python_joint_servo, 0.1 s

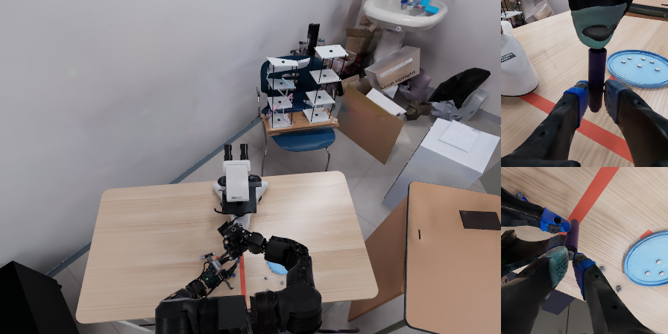R joints 51 10 -74 74 51 -28 -85, 270 5 126, 0 0 -100, 55 -84 0, 8. L joints -18 -16 67 27 -16 -17 -67, 263 11 79, 54 -84 0, -84 -54 0, 13. Camera -114 -37 1285, 56 -3 -83, -9 -100 -2
right.servo_j([0.895, 0.173, -1.294, 1.284, 0.896, -0.482, -1.480])
right.gripper.move(0.008)
left.servo_j([-0.322, -0.282, 1.169, 0.479, -0.281, -0.293, -1.163])
left.gripper.move(0.013)

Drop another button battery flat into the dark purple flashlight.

right.servo_j([0.896, 0.171, -1.290, 1.277, 0.902, -0.481, -1.482])
right.gripper.move(0.023)
left.gripper.move(0.000)
